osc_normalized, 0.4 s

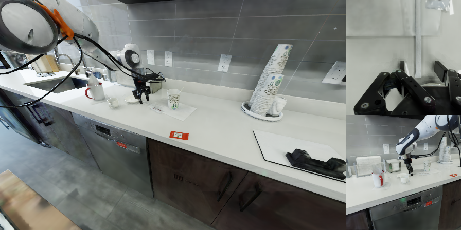R 748 11 11, -4 -20 -98, -98 19 0, 59. Camera 162 -456 359, 78 32 -53, 40 -91 4

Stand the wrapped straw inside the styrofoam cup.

[0.001, -0.001, -0.003, 0.007, 0.002, 0.002, 1.00]
